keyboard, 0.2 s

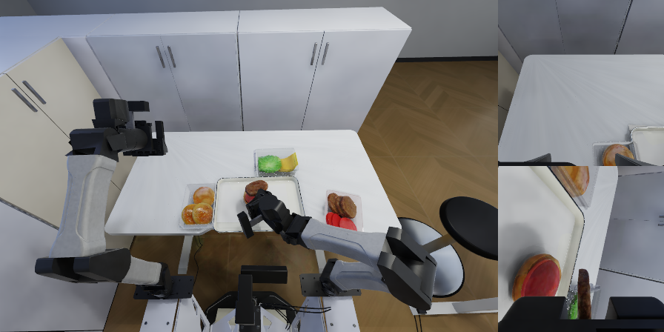R 33 668 406, -48 43 77, -23 -90 36, 8. L -322 478 451, 0 65 76, 100 0 0, 74. Camera 788, -2 78 62, 100 2 0

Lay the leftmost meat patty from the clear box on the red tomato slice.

R> a6 f14 w6 x8
